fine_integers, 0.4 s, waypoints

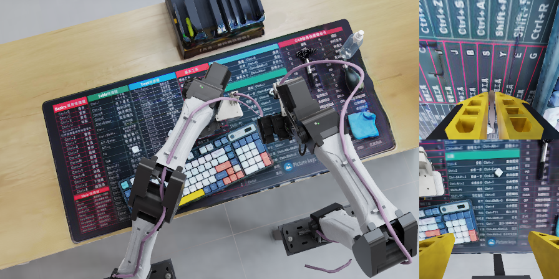R 271 -219 141, 31 0 -95, 0 -100 0, 94. L 352 -34 20, 0 2 -100, -100 -8 0, 9. Camera 53 43 1223, 21 -7 -98, -28 -96 0
27128,-21918,14121,31023,-15,4944,9440,35249,-3373,2048,-22977,21227,164,853

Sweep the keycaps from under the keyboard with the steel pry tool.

27123,-21917,14116,31023,-13,4939,9440,35202,-3880,1970,-24534,19666,55,0
